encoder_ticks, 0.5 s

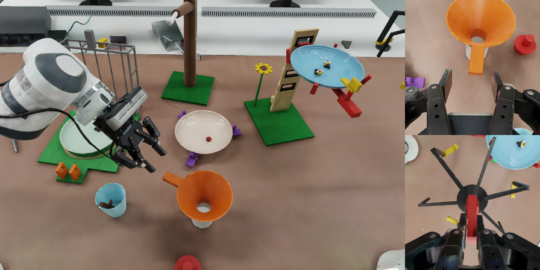R joints -8 -22 1 -94 1 73 -114, 400 -560 581, 0 0 -100, 94 34 0, 11. L joints -24 -4 -22 -146 -72 133 124, 245 98 180, -32 -65 -69, -92 39 5, 50. Camera -134 6 728, 65 -4 -76, -2 -100 3
1961,1803,2059,977,2062,2876,751,11,1778,1999,1798,388,1226,3562,3459,50

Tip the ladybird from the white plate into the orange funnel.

1962,1801,2060,977,2062,2873,751,0,1803,2071,1818,416,1150,3590,3299,43
